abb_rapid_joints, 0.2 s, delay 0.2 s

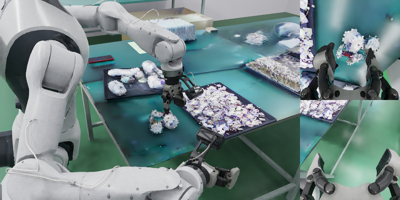R joints -111 -50 133 -95 -37 -52 27, 383 -495 124, 85 39 -34, 42 -91 0, 121. L joints -9 -102 14 -54 -9 -5 -70, 423 -141 98, 2 -14 -99, -94 -35 3, 64. Camera -28 -928 690, 35 78 -52, 91 -40 0
T_ROB_R: MoveAbsJ [-110.8,-49.8,133.0,-94.9,-36.8,-52.2,26.9], vmax, fine, tool0;
T_ROB_R: g_MoveTo 120.6;
T_ROB_L: MoveAbsJ [-9.2,-102.1,13.7,-54.0,-9.2,-5.1,-69.5], vmax, fine, tool0;
T_ROB_L: g_MoveTo 63.9;

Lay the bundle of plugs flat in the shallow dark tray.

T_ROB_L: MoveAbsJ [-2.9,-110.4,17.7,-39.9,-8.2,-10.1,-70.9], vmax, fine, tool0;
T_ROB_L: g_MoveTo 64.1;
